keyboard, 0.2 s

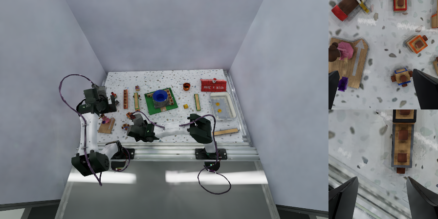R -194 838 326, -41 71 57, 85 7 52, 57. L -398 732 452, -10 76 64, 99 1 13, 86. Camera 932, -4 86 51, 100 5 0

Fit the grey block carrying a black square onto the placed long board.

R> a1 s1
